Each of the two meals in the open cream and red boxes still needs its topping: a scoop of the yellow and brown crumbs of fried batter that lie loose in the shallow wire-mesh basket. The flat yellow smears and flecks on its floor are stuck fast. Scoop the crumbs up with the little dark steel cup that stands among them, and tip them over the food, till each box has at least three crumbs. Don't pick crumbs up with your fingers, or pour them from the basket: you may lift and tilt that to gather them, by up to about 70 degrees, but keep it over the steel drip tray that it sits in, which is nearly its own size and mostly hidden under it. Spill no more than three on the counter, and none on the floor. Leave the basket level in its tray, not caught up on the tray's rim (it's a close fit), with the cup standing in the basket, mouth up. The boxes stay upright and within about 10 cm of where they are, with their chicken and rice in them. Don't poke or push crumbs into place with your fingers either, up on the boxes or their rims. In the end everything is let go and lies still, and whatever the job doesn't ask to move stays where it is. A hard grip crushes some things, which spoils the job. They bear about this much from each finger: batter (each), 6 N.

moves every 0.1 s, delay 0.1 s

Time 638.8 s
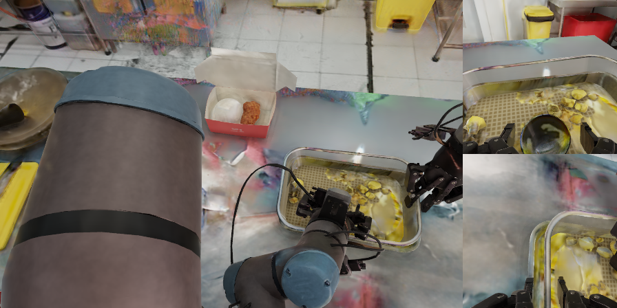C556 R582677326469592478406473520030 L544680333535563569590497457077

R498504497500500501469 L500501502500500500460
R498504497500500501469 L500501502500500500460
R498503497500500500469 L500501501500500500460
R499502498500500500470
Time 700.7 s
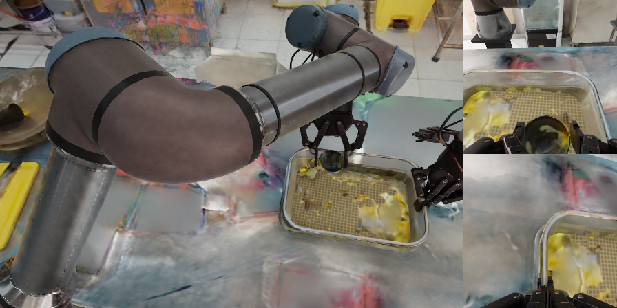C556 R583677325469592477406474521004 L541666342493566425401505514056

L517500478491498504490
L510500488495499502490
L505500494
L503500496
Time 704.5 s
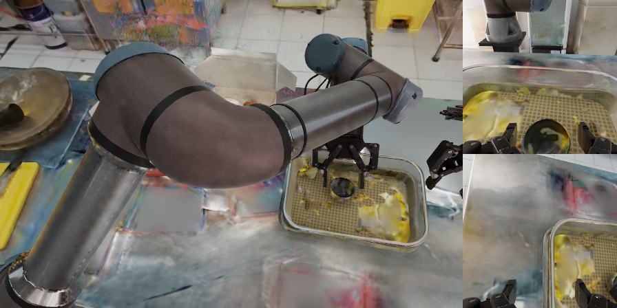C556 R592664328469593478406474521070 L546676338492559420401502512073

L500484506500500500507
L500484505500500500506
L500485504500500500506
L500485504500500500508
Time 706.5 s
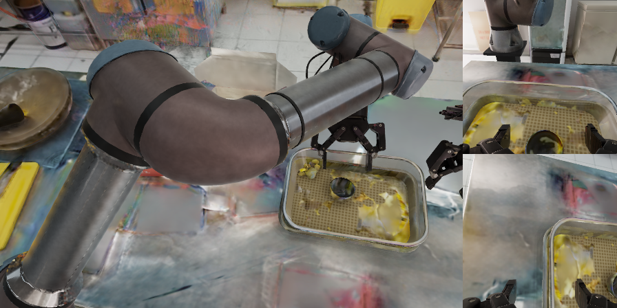C556 R592664328469593478406474521070 L546665341492559419401502511087

L500492502
L500493502
L500494502
L500494502
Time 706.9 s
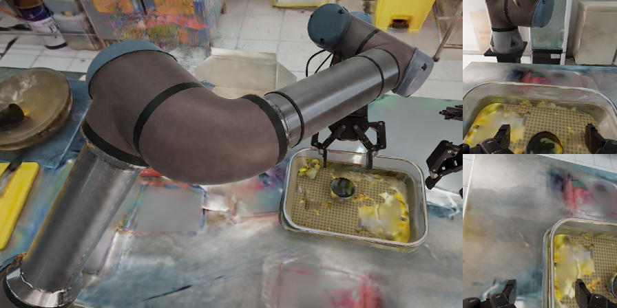C556 R592664328469593478406474521070 L546664341492559419401502511087

L500493502
L500493502
L500494501
L500496501
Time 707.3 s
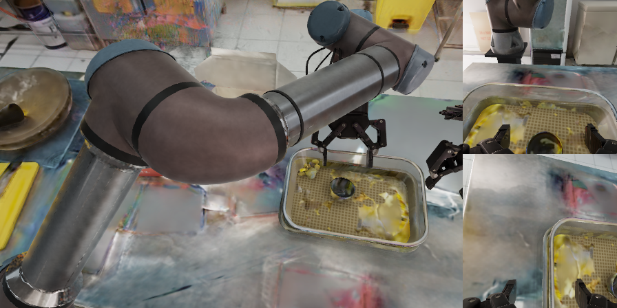C556 R592664328469593478406474521070 L546663341492559419401502511087

L500497501
hold
hold
hold
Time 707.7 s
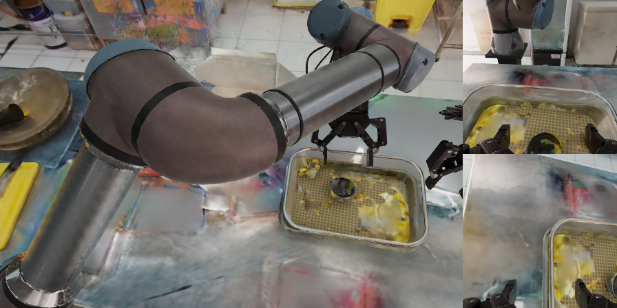C556 R592664328469593478406474521070 L546662341492559419401502511087

hold
hold
hold
hold
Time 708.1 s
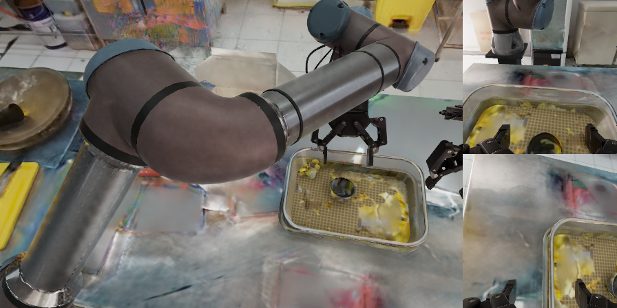C556 R592664328469593478406474521070 L546662341492559419401502511087

hold
hold
hold
hold
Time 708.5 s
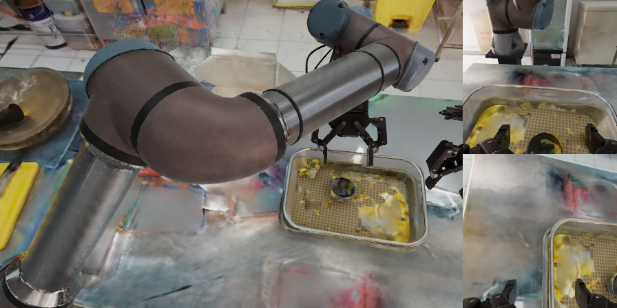C556 R592664328469593478406474521070 L546662341492559419401502511087

hold
hold
hold
hold
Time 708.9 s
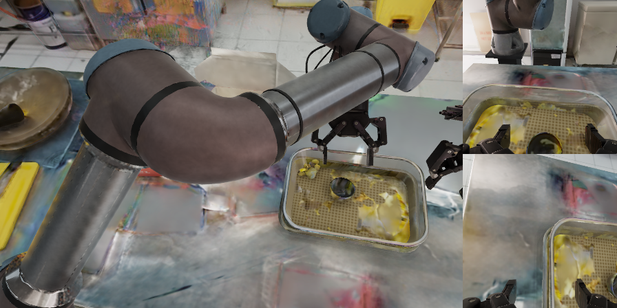C556 R592664328469593478406474521070 L546662341492559419401502511087

done
